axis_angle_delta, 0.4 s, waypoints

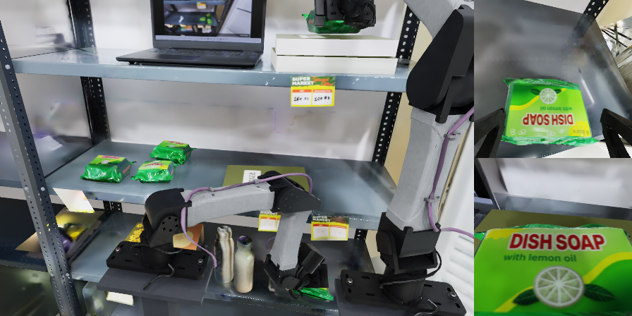R 399 -100 482, 88 20 -44, 22 -97 0, 84. L 333 -118 -264, 74 -33 -58, -17 -93 31, 88. Camera -458 0 498, 90 14 -42, 16 -99 2

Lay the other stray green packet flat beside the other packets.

right position: 0.0 0.0 0.0; rotation: 0.61 -0.14 -0.78 0.4; gripper: 4.3
left position: 0.8 -0.1 -3.2; rotation: 0.43 0.69 -0.58 1.1; gripper: 8.9
